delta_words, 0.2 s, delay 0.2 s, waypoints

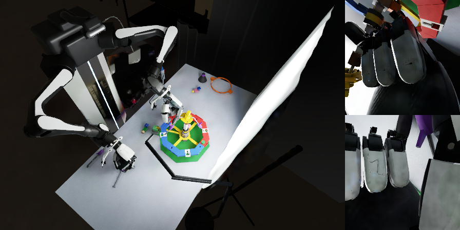R -275 1010 297, -7 98 -17, -93 0 36, 34, tips 39 97 68, 40 38 74, 23 74 8, 39 72 -5, 53 72 -17. L -13 854 506, 10 6 -99, 86 50 12, 26, tips 30 -99 71, 31 -47 73, 20 -74 9, 32 -73 -5, 47 -73 -20. Camera 1024, 0 84 54, 100 0 0

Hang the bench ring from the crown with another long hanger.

R down 3 away 2 tipaway 1 close 34t500491498i500510497 L left 3 near 1 tipaway 0 open 7t500501500i500499500r500500500
